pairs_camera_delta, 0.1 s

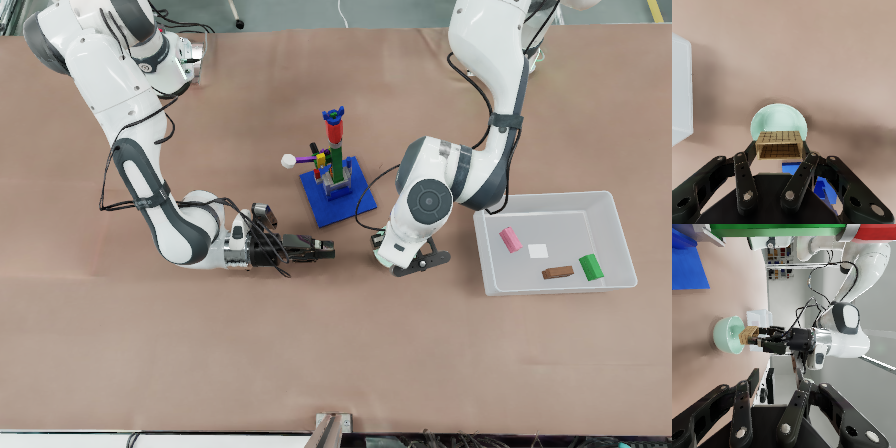R -12 58 877, 100 0 -7, -6 -35 -93, 58. L 145 37 964, 0 21 98, -95 30 -6, 69. Camera 1022, -4 -35 -94

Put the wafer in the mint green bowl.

R: position x=-1 y=-1 z=+2 rotation rx=+0.1 ry=-0.4 rz=+0.1 grip=+1 | L: position x=+6 y=+6 z=+13 rotation rx=-0.9 ry=+0.9 rz=+2.3 grip=-40
